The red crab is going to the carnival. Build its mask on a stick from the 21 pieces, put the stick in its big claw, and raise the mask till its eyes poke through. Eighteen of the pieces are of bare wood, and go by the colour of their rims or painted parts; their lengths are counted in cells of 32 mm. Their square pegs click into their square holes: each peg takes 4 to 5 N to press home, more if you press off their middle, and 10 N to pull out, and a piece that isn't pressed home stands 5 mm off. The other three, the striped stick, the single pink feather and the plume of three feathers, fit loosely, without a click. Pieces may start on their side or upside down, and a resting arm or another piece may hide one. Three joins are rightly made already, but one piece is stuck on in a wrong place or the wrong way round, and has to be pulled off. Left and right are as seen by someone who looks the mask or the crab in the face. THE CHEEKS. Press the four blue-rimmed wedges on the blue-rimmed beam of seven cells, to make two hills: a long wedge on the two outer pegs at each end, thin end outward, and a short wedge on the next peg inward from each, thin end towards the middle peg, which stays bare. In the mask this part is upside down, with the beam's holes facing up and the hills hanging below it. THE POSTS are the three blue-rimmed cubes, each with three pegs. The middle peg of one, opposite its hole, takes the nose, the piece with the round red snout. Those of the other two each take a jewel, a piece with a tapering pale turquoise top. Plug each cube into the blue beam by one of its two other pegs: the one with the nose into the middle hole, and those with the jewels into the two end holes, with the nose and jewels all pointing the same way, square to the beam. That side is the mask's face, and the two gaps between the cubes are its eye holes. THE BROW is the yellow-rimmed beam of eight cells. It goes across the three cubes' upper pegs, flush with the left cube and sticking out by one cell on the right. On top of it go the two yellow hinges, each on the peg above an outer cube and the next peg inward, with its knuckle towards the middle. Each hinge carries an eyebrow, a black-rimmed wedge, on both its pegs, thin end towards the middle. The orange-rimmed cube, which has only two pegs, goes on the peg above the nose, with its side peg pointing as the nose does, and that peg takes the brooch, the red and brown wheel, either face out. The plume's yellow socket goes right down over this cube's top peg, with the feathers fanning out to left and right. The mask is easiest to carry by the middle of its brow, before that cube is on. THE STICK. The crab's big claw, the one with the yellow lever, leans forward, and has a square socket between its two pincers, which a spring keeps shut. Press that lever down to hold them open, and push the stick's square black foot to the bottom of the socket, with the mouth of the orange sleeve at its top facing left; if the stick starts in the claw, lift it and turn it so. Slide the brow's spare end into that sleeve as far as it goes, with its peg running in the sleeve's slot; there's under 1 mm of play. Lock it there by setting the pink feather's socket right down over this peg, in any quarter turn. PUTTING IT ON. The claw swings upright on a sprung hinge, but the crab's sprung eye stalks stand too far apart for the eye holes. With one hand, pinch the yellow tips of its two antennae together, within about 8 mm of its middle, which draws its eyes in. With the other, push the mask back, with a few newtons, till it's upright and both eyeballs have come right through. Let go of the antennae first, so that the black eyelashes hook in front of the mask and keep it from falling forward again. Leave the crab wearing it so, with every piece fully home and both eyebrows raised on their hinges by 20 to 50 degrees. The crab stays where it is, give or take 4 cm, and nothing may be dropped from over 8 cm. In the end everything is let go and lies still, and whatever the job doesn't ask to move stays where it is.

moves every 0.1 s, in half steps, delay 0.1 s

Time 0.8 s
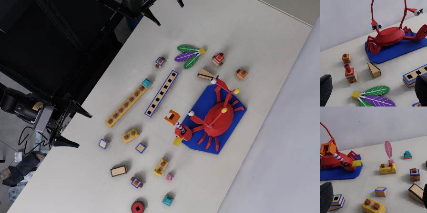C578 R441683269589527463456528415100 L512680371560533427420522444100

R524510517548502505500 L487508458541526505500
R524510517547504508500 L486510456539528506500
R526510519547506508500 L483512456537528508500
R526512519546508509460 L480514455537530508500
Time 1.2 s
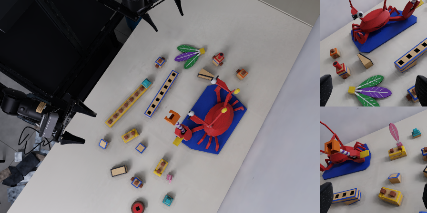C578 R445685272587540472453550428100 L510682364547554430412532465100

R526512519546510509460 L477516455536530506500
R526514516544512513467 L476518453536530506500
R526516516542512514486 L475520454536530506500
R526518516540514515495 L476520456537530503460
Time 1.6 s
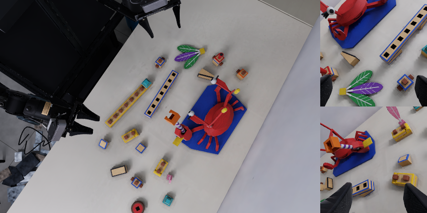C578 R449687274584551479447563444055 L507684357535567435407533484100

R524518517540514515500 L477522458537532503460
R524520517540514515500 L475524459537532503467
R526520519539514516500 L472526458536534502485
R525522521540516518500 L468530456537534503495
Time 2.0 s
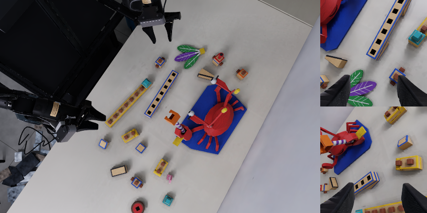C578 R453691277577562485438569463052 L504689350523581446406532508054

R526524523542518517500 L466530456535532504500
R525526524540518518500 L466534456535532504500
R525526524538518519500 L467536457537532503500
R524528527540520521500 L466542456536534502500
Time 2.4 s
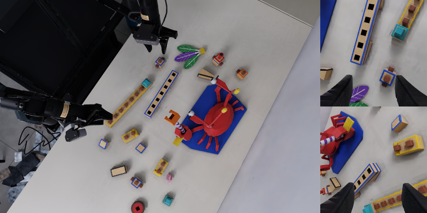C578 R457695280570571492429568485052 L499694342513591460408526530052

R524530527538522522500 L466546456536534502500
R523532528536522523500 L466554453537532503500
R521532529535522524500 L465558451537532503500
R512522521524516517500 L474542467526522501500
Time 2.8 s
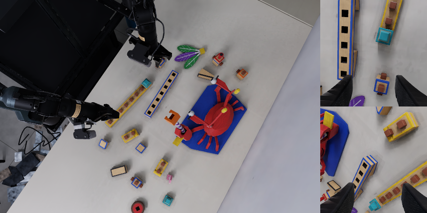C578 R461700285559581501419558510052 L493703333504598479416515552052

R512524521522516516500 L476546470524520502500
R514526522523518518500 L477554468524520502500
R512524521520516518500 L479548471521520502500
R512528523521518519500 L478552476520518503500
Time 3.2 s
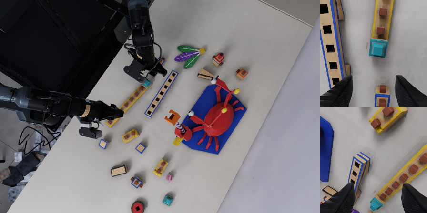C578 R463705288551586505416548525052 L490712327502600491422507562052

R513532528524522522500 L480556480518516502500
R513540532527526527500 L485550486513512501500
R513542532527528530500 L488540494508508501500
R510544535525530531500 L493522497
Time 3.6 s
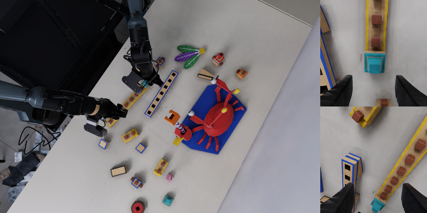C578 R466710292541591510415533541052 L488720325500600499425501566052

R508546536525530531500 L495510496
R506546535522530531500 L496506498
R505544534518528529500 L494506499
R501534526515522524500 L494504499
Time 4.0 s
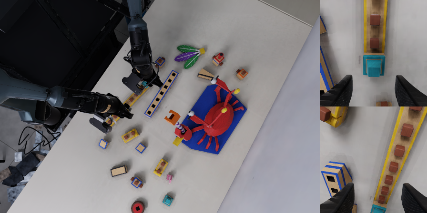C578 R467717296530594514419517555052 L488721325500600499426501567052

R500528520511516519500 L494504499
R498524518509512516500 L494504499
R497522517508510514500 L494504499
R497520517507510513500 L494504499
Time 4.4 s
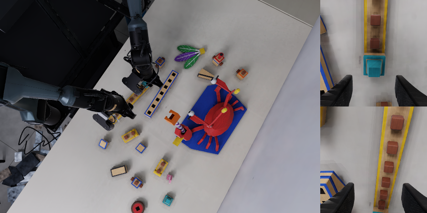C578 R468721299523596517423508563052 L488721325500600499426501567052

R497516512505508511500 L496504501
R498516511504506509500
R498518511504506509500
R497516510503504508500
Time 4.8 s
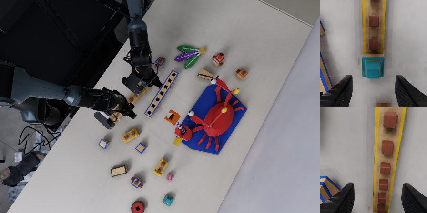C578 R469724301520596518425503566052 L488721325500600499426501567052

R497512507504504505500
R499508506
R498506504
R498504504
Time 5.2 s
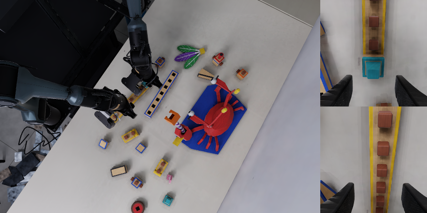C578 R468725301518597518426501568052 L488721325500600499426501568052

R497504502
R497504502
R498504504
R497504502
R497504502
R497504502
R498504504
R497504502
R497504502
hold
R498504501
R498510504
R496516505500498503500
R499528508 L502508499
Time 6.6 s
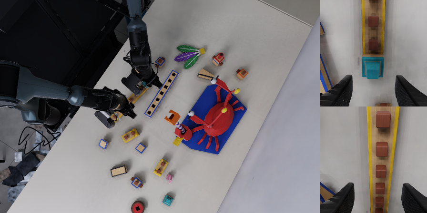C578 R468726302518597519427500568052 L488721325500600499426501568052

R500538510 L500516497500498497500
R499542508 L502526496
R499536508 L502530496
R497530507 L502530496
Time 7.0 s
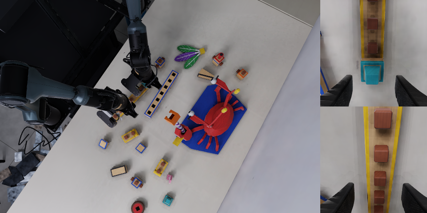C578 R469731303517597518426500568052 L487724324500600500427500568052

R496522505 L503522498
R496518505 L503516498
R495516504502498503500 L503514498
R495518504 L503516498
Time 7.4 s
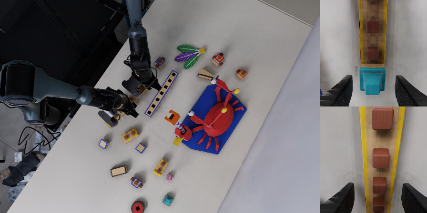C578 R469734304518597519426500568052 L487728324500600500427500568052

R495516504 L503516498
R497514502 L503514498
R497512502 L504512499
R496510501 L503506500
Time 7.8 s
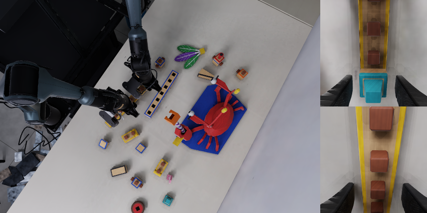C578 R469736304517597520426499567052 L487731324500600500426501568052

R496508501 L503502500
R494506502498498501460 L503500500499496498460
R494506502498498501460 L503500500499496498460
R493506500500500503463 L504500499499496498463
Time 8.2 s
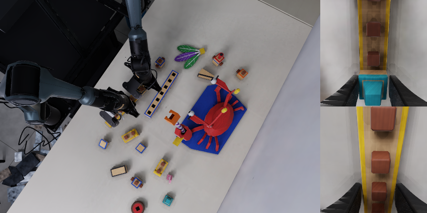C578 R470736304517597520426500567034 L487731324500600500426501568033

R493506500500500503470 L504500499500498500470
R493506500500498503470 L504500499500498500470
R493506500500498503470 L504500499499498498470
R493504500 L504500499
R493506500 L504500499
R493506500 L504500499
R493506500 L504500499
R493506500
R493506500
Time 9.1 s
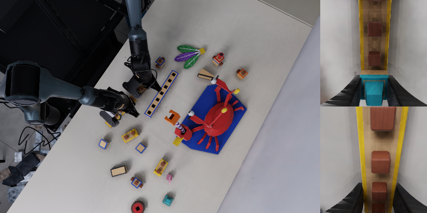C578 R470736304517597520426500567031 L487731324500600499426501567030

R493504500
R493504500
R494504499
R496504501
R496504501
R496504501
R496504501
R496504501
R496504501
R496504501
R497504500
R497504500
R497502500
R495508496498502501490
R495514494498506501490
R493518490497506502490 L498494497
R492522489497508502490 L495490496
R491526487497510502490 L493488493498500501490
R493530483495512504490 L491484491
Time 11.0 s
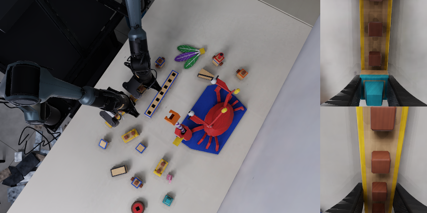C578 R470736304517597519426500567031 L487731324501600499425501567030

R496528484495512504490 L490480490497500502490
R494528485497512502490 L489478488
R494526485497512502490 L488476487
R494526485497512502490 L488474487495500504490
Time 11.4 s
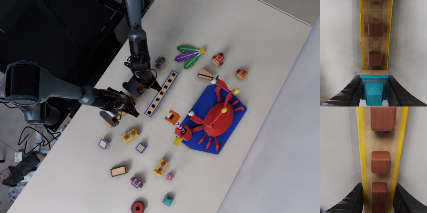C578 R470736304518597519426500567031 L487731324501600499425501566030

R494528485497510502490 L487474485
R494528485497510502490 L487474485497500502490
R495528486495510504490 L489474485
R495526486497510502490 L488474484496502505490
R495526486497512502490 L488474484495502506490
R495526486497512502490 L488474484492502506490
R494526485497510502490 L488474484491500504490
